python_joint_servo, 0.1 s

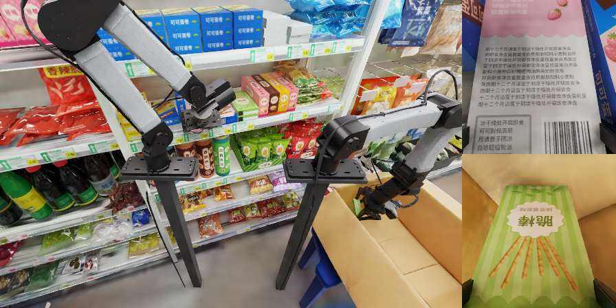R joints -75 172 83 -18 -10 28, 101 -486 -324, 9 33 -94, -97 25 -1, 79. L joints -55 70 17 -18 -43 -64, 204 141 17, 69 20 -69, 29 -96 1, 80. Camera -426 0 419, 76 4 -65, 4 -100 -2
right.servo_j([-1.309, 3.008, 1.452, -0.318, -0.176, 0.491])
right.gripper.move(0.079)
left.servo_j([-0.957, 1.221, 0.303, -0.315, -0.751, -1.114])
left.gripper.move(0.080)

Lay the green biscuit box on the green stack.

right.gripper.move(0.066)
left.gripper.move(0.073)
